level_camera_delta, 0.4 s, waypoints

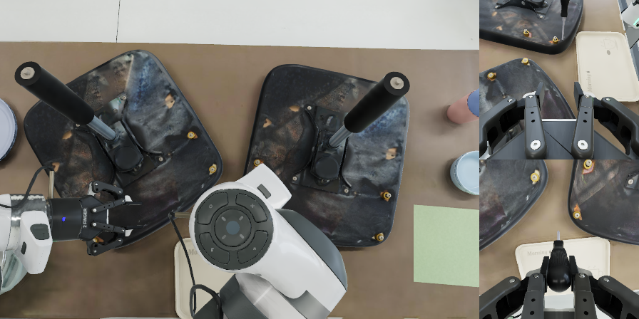R -8 612 -20, -2 100 -1, 100 2 -6, 26. L -204 647 -17, 72 69 3, 6 -1 -100, 45. Camera 874, 1 99 15, 100 -1 0

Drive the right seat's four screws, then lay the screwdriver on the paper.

R501502502503393500474 L495496491502501499499
